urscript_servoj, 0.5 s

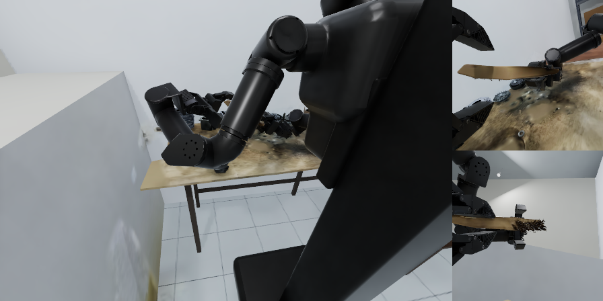R joints -26 -3 38 -66 -61 59 71, 281 185 231, -28 86 43, 9 47 -88, 24. L joints 19 31 47 -109 -38 -88 -34, 306 274 276, 57 -75 -34, 7 46 -89, 92. Camera -447 413 555, 82 -12 -55, -15 -99 0
servoj([-0.4614, -0.0537, 0.6646, -1.1448, -1.0578, 1.0378, 1.2391]) # right
rq_move(196) # right
servoj([0.3280, 0.5401, 0.8277, -1.9017, -0.6602, -1.5331, -0.5891]) # left
rq_move(28) # left

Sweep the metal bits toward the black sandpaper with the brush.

servoj([-0.4817, -0.0470, 0.6913, -1.1302, -1.0930, 1.0526, 1.2204]) # right
rq_move(255) # right
